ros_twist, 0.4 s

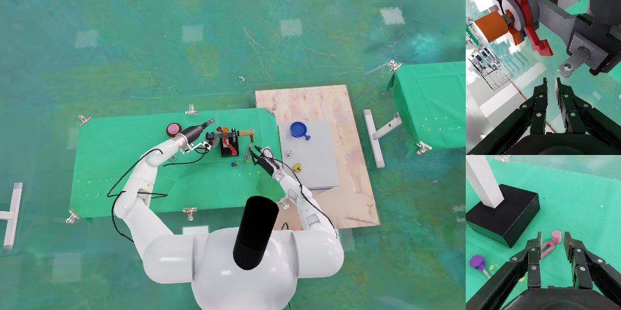R 516 -104 59, 75 45 -49, 47 -88 -9, 32. L 621 118 221, 64 -54 -54, -6 67 -74, 12. Camera 55 30 1415, 30 -1 -95, -3 -100 0

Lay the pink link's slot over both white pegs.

right_twist: {linear: {x: 0.017, y: -0.001, z: -0.026}, angular: {x: -0.12, y: -0.03, z: -0.03}}
right_gripper: {position: 0.032}
left_twist: {linear: {x: 0.000, y: 0.000, z: 0.000}, angular: {x: 0.00, y: 0.00, z: 0.00}}
left_gripper: {position: 0.012}
